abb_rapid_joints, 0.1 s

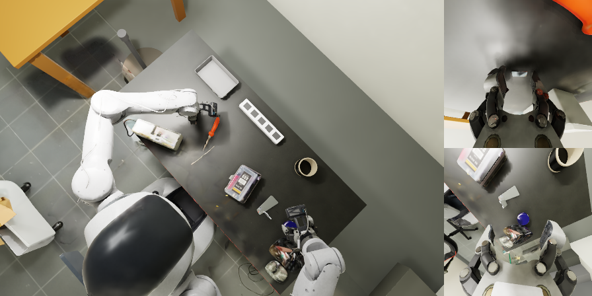R joints 21 -11 -6 -102 6 -36 78, 407 -348 253, 18 29 -94, 87 -50 1, 99. L joints 13 -40 4 -81 14 -9 -65, 430 309 16, 0 0 -100, -68 -74 0, 48. Camera 306 -26 1275, 9 10 -99, 73 -69 0
T_ROB_R: MoveAbsJ [21.4,-10.8,-6.0,-102.2,6.1,-35.8,77.6], vmax, fine, tool0;
T_ROB_R: g_MoveTo 99.0;
T_ROB_L: MoveAbsJ [12.8,-40.2,4.4,-80.9,13.9,-9.3,-65.1], vmax, fine, tool0;
T_ROB_L: g_MoveTo 48.0;

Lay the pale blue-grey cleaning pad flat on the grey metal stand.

T_ROB_R: g_MoveTo 100.4;
T_ROB_L: MoveAbsJ [13.1,-40.3,4.6,-80.5,14.2,-9.4,-64.7], vmax, fine, tool0;
